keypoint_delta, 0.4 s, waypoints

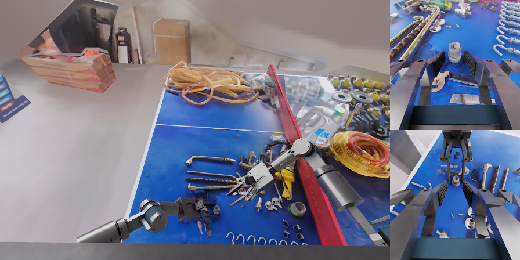R 173 786 335, -59 79 -19, -30 1 96, 35. L 106 879 318, 72 66 22, 28 0 -96, 45. Base. Camera 898, 1 73 69, 100 -2 0

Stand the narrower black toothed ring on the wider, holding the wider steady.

R516479505501500497498499506 L500493500502498497500498505 B500500500
